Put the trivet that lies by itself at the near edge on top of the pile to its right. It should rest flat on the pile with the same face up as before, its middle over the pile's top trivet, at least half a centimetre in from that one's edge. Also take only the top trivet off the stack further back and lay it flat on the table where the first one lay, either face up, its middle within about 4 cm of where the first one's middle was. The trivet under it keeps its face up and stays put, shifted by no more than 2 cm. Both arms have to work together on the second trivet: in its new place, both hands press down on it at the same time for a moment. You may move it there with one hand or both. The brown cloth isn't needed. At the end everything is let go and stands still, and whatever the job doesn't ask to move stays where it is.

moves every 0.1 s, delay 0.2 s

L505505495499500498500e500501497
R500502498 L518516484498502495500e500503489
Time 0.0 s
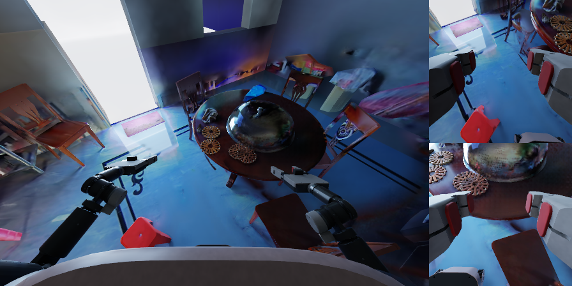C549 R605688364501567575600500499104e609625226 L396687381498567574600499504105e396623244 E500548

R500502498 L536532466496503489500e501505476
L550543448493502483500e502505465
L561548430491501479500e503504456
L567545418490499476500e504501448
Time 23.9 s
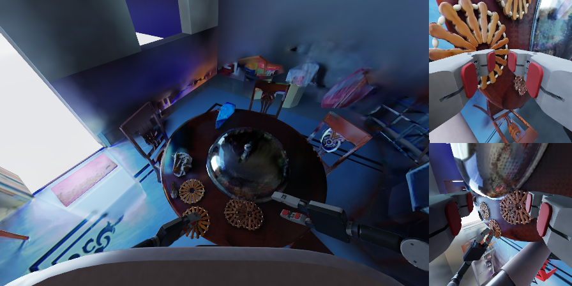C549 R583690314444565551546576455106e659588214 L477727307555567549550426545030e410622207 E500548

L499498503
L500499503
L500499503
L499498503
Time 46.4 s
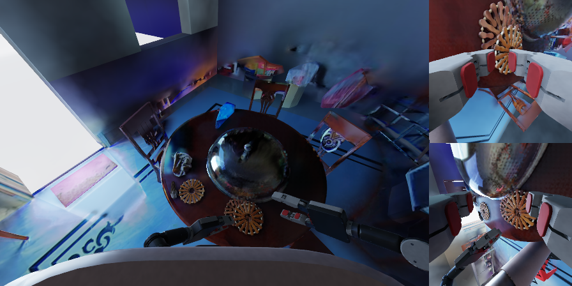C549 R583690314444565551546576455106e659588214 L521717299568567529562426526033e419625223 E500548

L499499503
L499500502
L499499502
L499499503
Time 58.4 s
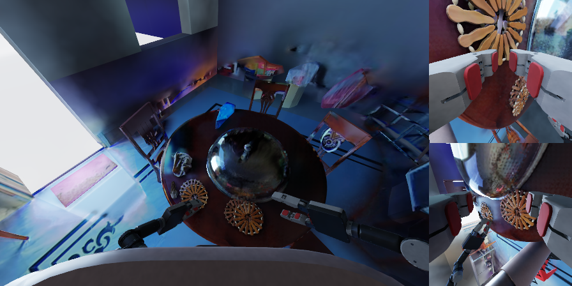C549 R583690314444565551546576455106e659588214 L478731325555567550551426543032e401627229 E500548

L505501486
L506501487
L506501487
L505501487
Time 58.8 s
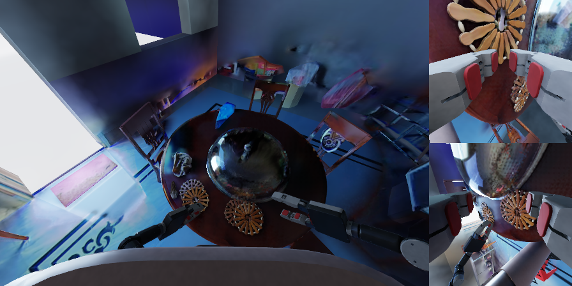C549 R583690314444565551546576455106e659588214 L480731320555567550551426543032e403627224 E500548

L505501488
L503500492
L504499493
L505498493
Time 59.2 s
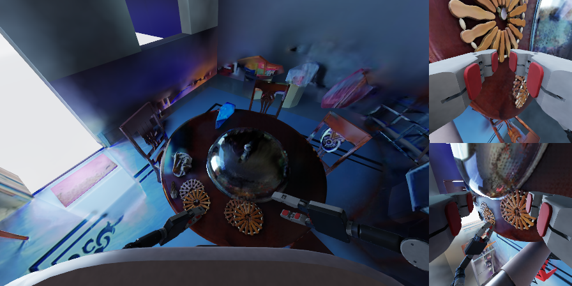C549 R583690314444565551546576455106e659588214 L482732315555567550551426543032e406626219 E500548

L505497493
L505497493
L503499495
L503494500
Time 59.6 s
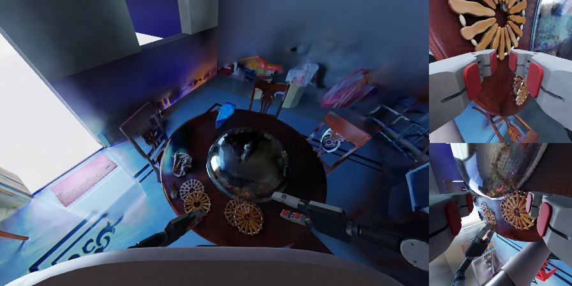C549 R583690314444565551546576455106e659588214 L484731312555567549551426544033e407625217 E500548

L504489504
L505487504
L503492502
L501493501
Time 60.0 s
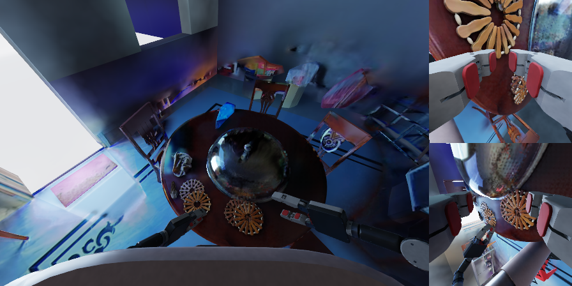C549 R583690314444565551546576455106e659588214 L485728312555568549551426544033e408625215 E500548

L500491501
L500493501
hold
hold
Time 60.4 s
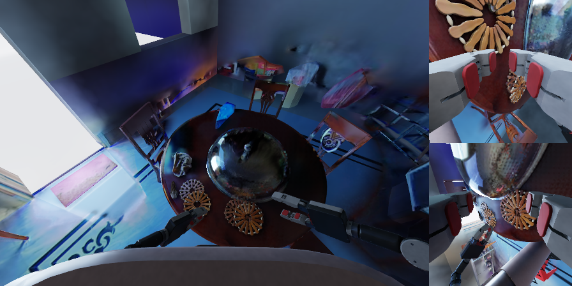C549 R583690314444565551546576455106e659588214 L486725313555567549551426544033e409625214 E500548

hold
R498502498499500500500e499502500
R493508492498499500500e496507498
R484514484497497500500e492513495
R476518479496496501500e487520492
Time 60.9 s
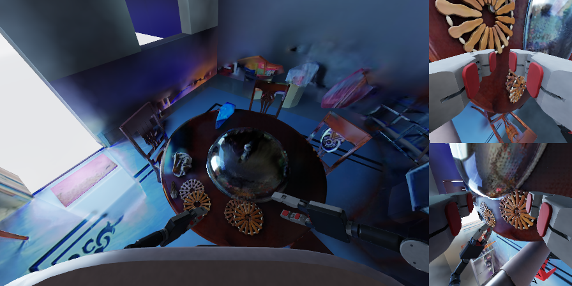C549 R582691313444565550547576454106e658589213 L486724313555567549551426544033e408624213 E500548

R467520476496495501500e482525491
R458521476497493501500e477529492
R450519476497492501500e472532494
R444515480497492501500e468533497
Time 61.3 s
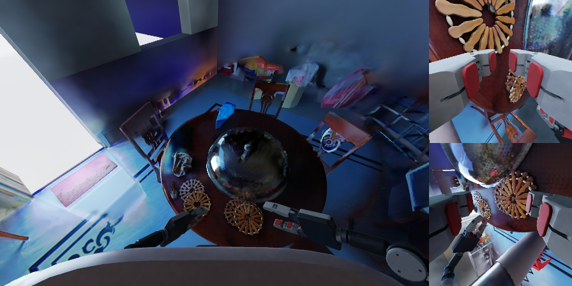C549 R570699303440568542550573454106e652598211 L486724313555567549551426544033e408624213 E500548

R439510486499491501500e465533501
R437503492501492501500e463531503
R440498499502492500500e462527506
R444492505503493500500e463524509
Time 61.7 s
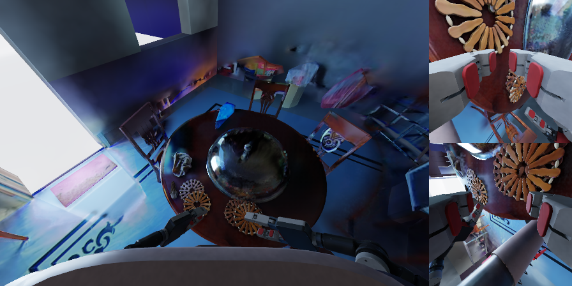C549 R546705294435569532555572458106e638611210 L486724313555567549551426544033e408625213 E500548

R451488509504495500500e468519509
R460487510504496499500e473514509
R472489510504497499500e479510508
R483492507503498500500e488505505
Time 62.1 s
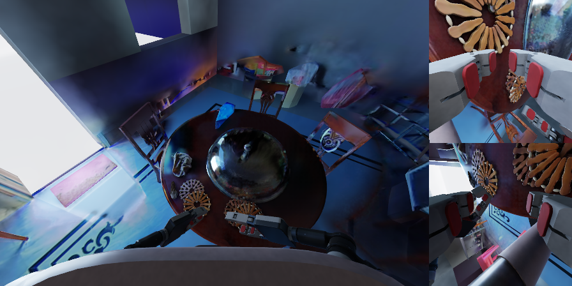C549 R525703296433568529560573467106e624620213 L486724313555567549551426544033e409625213 E500548

R493497503e495502502
hold
hold
hold
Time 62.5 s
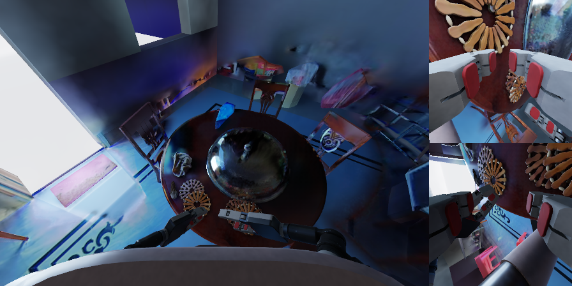C549 R519700299432568529561574471106e619623215 L486724313555567549551426544033e408625214 E500548

hold
R497503501500500500492 L496501505
R494506503500500500492 L493501509
R494506503 L492500510
R494506503500500500483 L492500511
R494507503500500500484 L492500511
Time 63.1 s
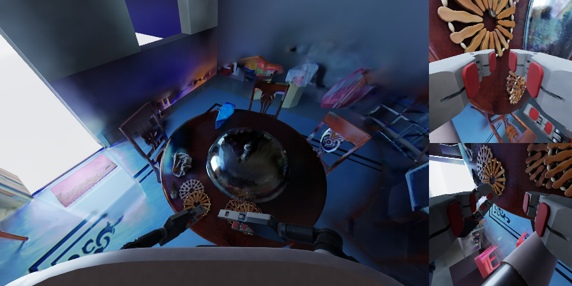C549 R517702299433568529561573471098e618623216 L484725315555567549551426544033e406625215 E500548

R493507503 L491500512
R493507503500500500505 L491501512
R493507503 L491500512
R494506502 L493500510
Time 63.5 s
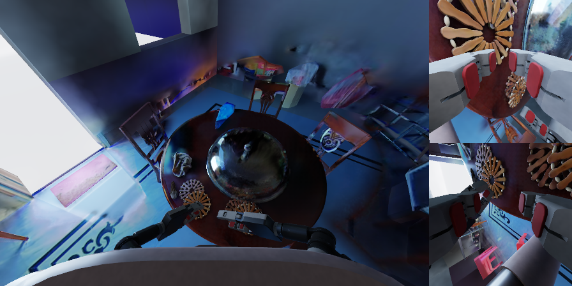C549 R515705300433568529561573471081e615624218 L480725320555567549551426544033e403626220 E500548

R494507502500500500485 L493501510
R493508503500500500487 L492503510
R492508503 L491503512500499500500
R492507503 L492503512
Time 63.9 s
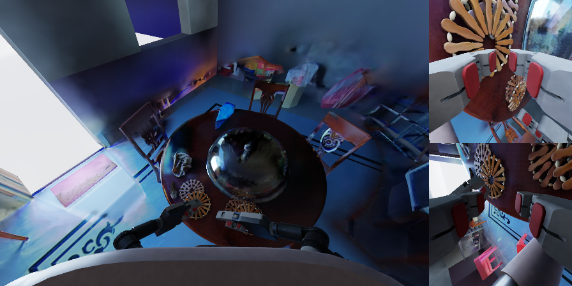C549 R512708301433568529561573471065e613625219 L477725324555567549551426544033e400627224 E500548

R495505502 L495502508
R495506503500500500490 L495507505
R493508503500500500493 L495511503
R495505502 L497508502
